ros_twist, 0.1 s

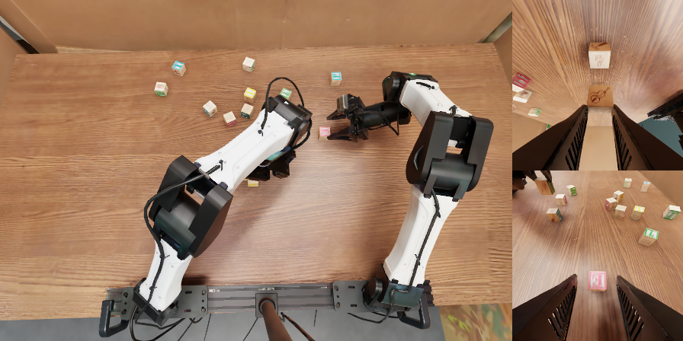R 439 -190 58, 3 82 -58, 100 -4 0, 55. L 304 63 100, -1 45 -89, -100 -1 1, 29. Camera 66 33 790, 32 -1 -95, -3 -100 0

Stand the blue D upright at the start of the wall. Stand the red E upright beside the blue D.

right_twist: {linear: {x: 0.000, y: 0.000, z: 0.000}, angular: {x: 0.00, y: 0.00, z: 0.00}}
right_gripper: {position: 0.056}
left_twist: {linear: {x: -0.007, y: 0.002, z: -0.030}, angular: {x: 0.01, y: 0.02, z: 0.00}}
left_gripper: {position: 0.019}
